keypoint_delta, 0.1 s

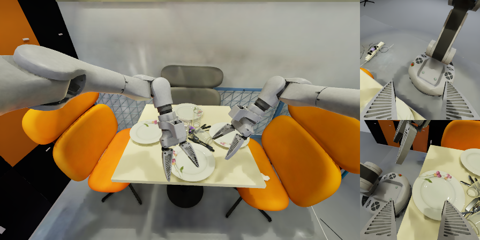R 190 497 480, -56 82 -14, -24 0 97, 119. L 14 497 348, 28 82 -50, -88 0 -48, 119. Base. Camera 692, 0 58 81, 100 0 0

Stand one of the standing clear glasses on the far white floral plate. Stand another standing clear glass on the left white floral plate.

L500500500504500502496500498 B510501500
